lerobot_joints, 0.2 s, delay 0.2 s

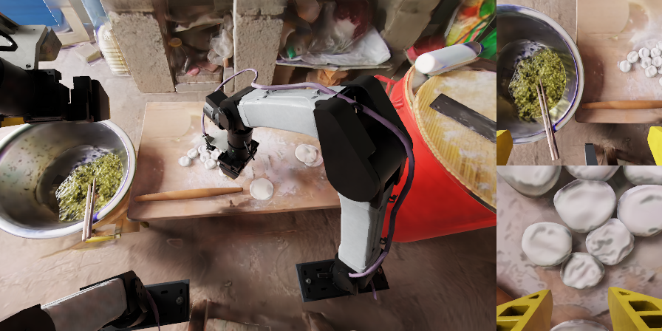R joints 35 118 82 -54 0 -15, 310 -14 34, 1 0 -100, 77 -64 0, 38. L joints 12 77 97 -84 6 11, 273 272 314, 44 -1 -90, 1 -100 1, 94. Camera -10 39 601, 49 -13 -86, -13 -99 7
{"right_j1.pos": 35.0, "right_j2.pos": 117.7, "right_j3.pos": 82.1, "right_j4.pos": -53.9, "right_j5.pos": 0.1, "right_j6.pos": -15.5, "right_grip.pos": 40, "left_j1.pos": 12.5, "left_j2.pos": 77.2, "left_j3.pos": 96.9, "left_j4.pos": -84.0, "left_j5.pos": 6.2, "left_j6.pos": 10.5, "left_grip.pos": 100}

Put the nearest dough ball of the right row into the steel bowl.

{"right_j1.pos": 35.3, "right_j2.pos": 121.6, "right_j3.pos": 82.5, "right_j4.pos": -51.7, "right_j5.pos": 0.3, "right_j6.pos": -15.2, "right_grip.pos": 40, "left_j1.pos": 12.5, "left_j2.pos": 77.2, "left_j3.pos": 96.9, "left_j4.pos": -84.0, "left_j5.pos": 6.2, "left_j6.pos": 10.5, "left_grip.pos": 100}
